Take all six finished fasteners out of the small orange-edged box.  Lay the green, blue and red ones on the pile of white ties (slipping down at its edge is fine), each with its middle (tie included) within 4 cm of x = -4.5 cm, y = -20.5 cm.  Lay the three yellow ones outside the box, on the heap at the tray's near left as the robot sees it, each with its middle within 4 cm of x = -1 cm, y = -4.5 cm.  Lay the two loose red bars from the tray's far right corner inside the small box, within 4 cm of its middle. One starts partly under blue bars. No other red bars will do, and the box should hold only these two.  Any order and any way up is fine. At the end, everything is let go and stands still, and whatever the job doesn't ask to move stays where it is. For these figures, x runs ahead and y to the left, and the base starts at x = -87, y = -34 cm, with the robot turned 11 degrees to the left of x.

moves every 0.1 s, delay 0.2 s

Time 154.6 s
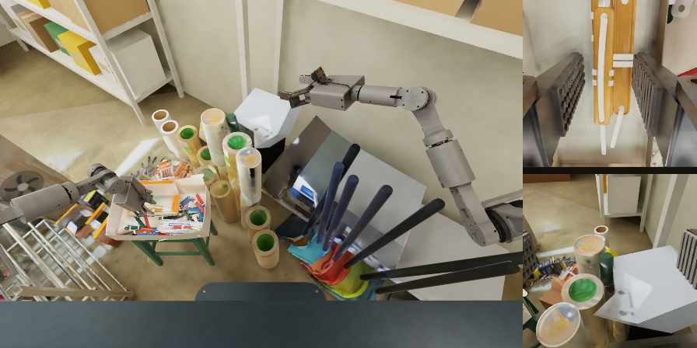C556 R519617402430537561566499575082e613618296 L392727359505599515499515401032e363614284 E500558

hold
hold
L500500500500500500485
L500500500500500500485
L500500500500500500484
L500500500500499500490
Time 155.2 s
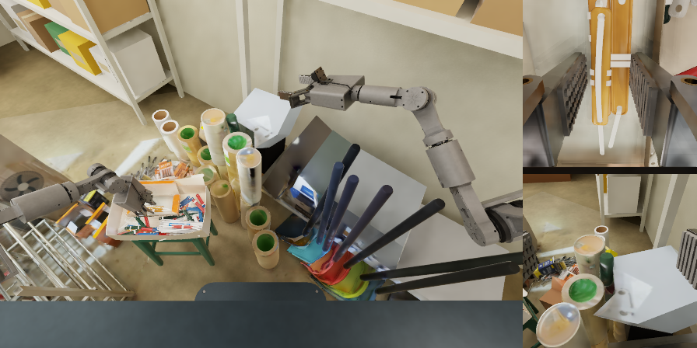C556 R519617402430537561566499575082e613618296 L392727358506599514498514401026e363614285 E500558

L500499499500500500490
L500499500500500500490
hold
hold
hold
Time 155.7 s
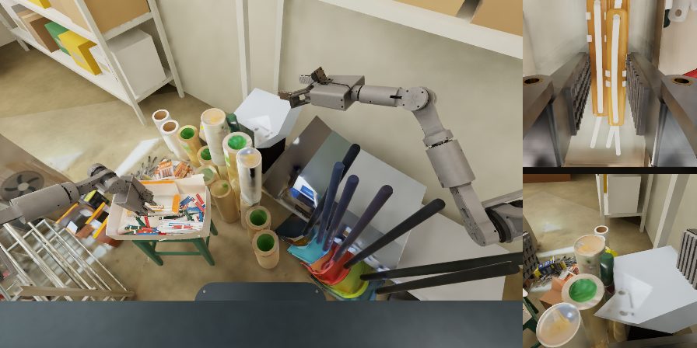C556 R519617402430537561566499575082e613618296 L393727358506599515499515401023e363614284 E500558

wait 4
L500498500500500498490
L500495500500500497490
L498490500500500490490
L497487500500500483490
L503486500500499486490
L514487500500499491490
L513481498500500497490
